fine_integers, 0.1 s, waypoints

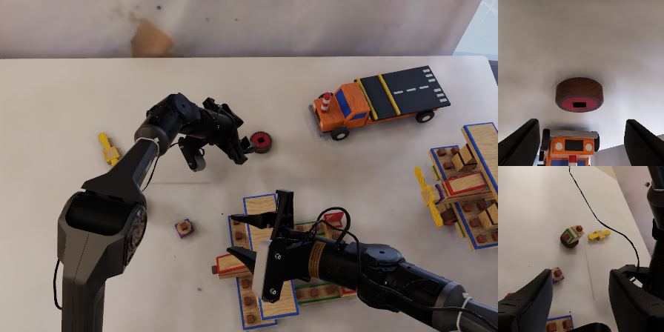R 232 63 217, 40 82 -41, 83 -13 55, 44. L 512 55 65, 29 -57 -77, 90 44 1, 66. Camera 10 47 845, 48 0 -88, -1 -100 0
23236,6343,21721,-15546,-18818,-15411,4383,51153,5548,6470,13344,21168,-4681,6601

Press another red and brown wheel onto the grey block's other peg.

23205,6324,21666,-15658,-18838,-15362,4514,52135,3539,3970,13350,21204,-4856,6660
